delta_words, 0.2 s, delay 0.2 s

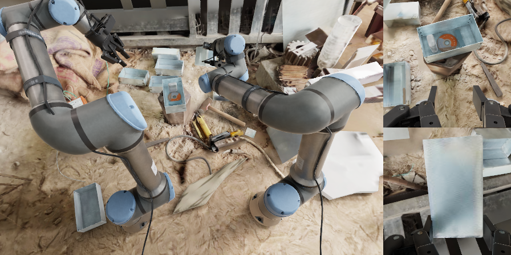R 89 688 910, -23 62 75, -96 -27 -6, 57. L -303 578 698, 51 86 -3, -11 3 -99, 44. Camera 1004, -2 85 52, 100 3 0

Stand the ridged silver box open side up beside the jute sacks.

R left 58 up 10 near 21 tipaway 5 ccw 21 tipright 11 close 40 L right 0 tipaway 0 close 1
